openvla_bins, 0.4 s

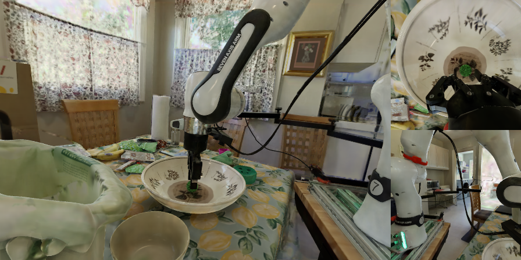R -10 171 623, -8 98 21, 14 22 -97, 58. Camera 346, 8 -97 -22

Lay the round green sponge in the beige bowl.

153 107 137 129 128 127 168
